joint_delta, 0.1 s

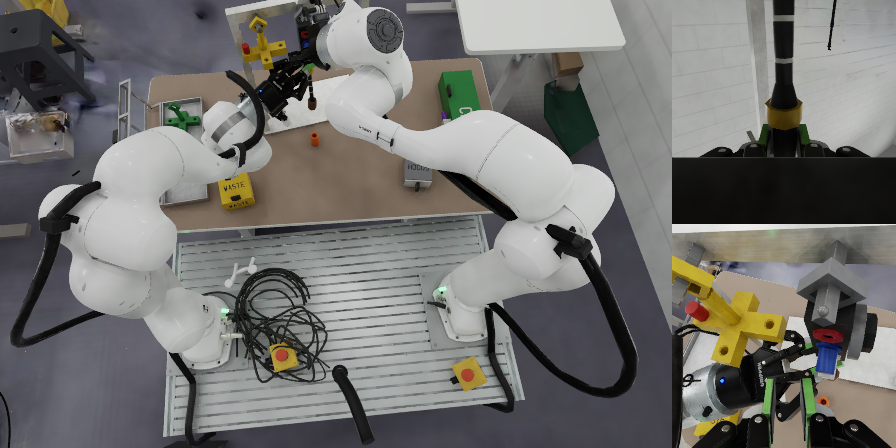R joints 20 -9 20 -110 3 145 22, 514 28 399, 56 44 -70, 40 -89 -24, 24. L joints -57 0 31 -129 -146 121 -26, 583 19 309, 56 -80 21, 82 58 0, 26. Camera -182 3 1127, 34 -2 -94, -9 -100 -1

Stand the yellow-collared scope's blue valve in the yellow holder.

R508498486502537481464501 L500500500500500500500474
